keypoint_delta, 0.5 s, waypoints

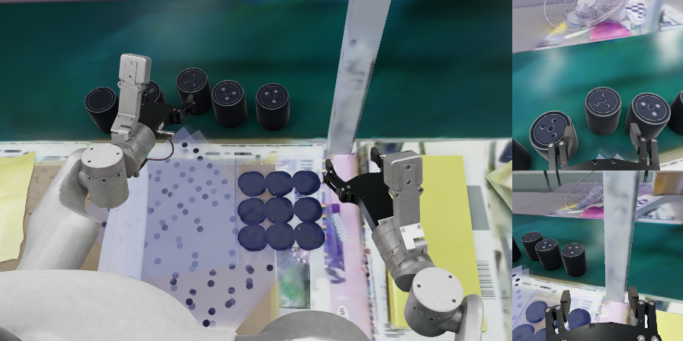R 122 675 361, -26 24 93, 96 2 27, 71. L -205 723 537, 20 43 88, 97 0 -22, 71. Camera 853, -5 89 46, 100 5 0

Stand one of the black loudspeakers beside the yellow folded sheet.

L551506494501509494501510496
